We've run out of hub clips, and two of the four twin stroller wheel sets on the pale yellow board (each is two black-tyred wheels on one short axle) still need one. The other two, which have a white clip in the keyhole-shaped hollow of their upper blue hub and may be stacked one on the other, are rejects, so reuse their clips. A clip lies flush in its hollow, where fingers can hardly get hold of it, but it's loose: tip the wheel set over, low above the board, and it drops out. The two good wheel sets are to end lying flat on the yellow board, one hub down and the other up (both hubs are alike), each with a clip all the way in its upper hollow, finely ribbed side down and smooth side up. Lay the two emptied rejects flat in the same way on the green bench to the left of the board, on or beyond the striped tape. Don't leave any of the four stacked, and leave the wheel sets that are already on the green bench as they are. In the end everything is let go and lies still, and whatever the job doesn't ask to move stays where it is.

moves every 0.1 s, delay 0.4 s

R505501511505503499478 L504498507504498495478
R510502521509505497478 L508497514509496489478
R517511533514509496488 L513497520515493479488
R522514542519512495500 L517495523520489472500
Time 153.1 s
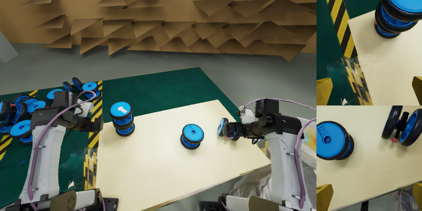C547 R597635335499590544600501499095 L418633343502588547600501495094

R526523549522516494500 L518491525524485465500
R530526556525519494500 L521487527528483460500
R530531557525520494500 L520486528529481456500
R530532557525521494500 L520485528530480455500
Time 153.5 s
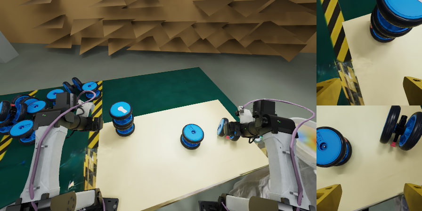C547 R598641340502588547600501495073 L420636346509586551600490499073

R526530550521518495500 L517481528531479454500
R523530544517516496500 L514477528532478454500
R517523530512512498500 L514473525533479454500
R510518520507508499500 L515470523535479453500
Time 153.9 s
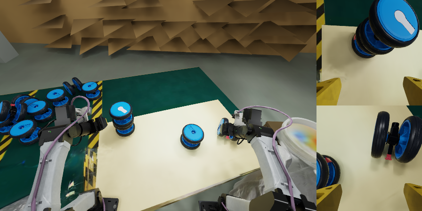C547 R604657351513581557598499479073 L425642349525568569588455513073

R506506513506505499500 L513471519534479454500
R504499509505504498500 L509471516532479454500
R503496507504503498500 L506475514528480458500
R503497505503502498500 L504479511524482463500
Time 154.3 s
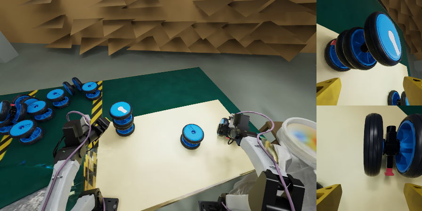C547 R609672360522577561594500467073 L430649354529540587557420518073

R503498504502502499500 L503488509515487473500
R503498504502502499500 L503494506509491482500
R502499503 L499488504508494489500
R502500502 L498487501507496494500
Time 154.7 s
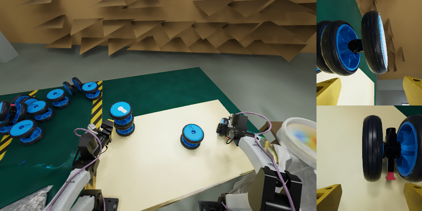C547 R609673362523575562593501464073 L438656357523514596520402509073

L496486500506497496500
L498487500506498497500
L499489500505499498500
L499490500505499498500
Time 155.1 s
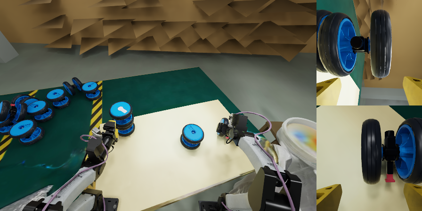C547 R610673363525574563593500463073 L440659359517507598504400506073

L500493499503499499500
L500495499
L500498500
L499498500
